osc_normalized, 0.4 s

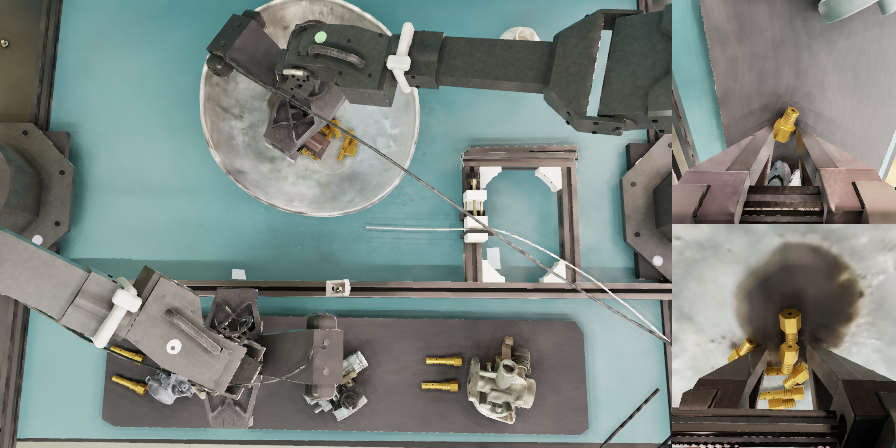R 115 44 17, -1 -1 -100, 84 -55 0, 28. L -195 133 36, -1 5 -100, -100 0 1, 15. Camera -164 11 793, 18 1 -98, 2 -100 0

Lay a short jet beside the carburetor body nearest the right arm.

[-0.001, 0.000, -0.003, 0.000, 0.000, 0.000, 0.18, -0.002, -0.005, 0.003, 0.000, 0.000, 0.000, 1.00]
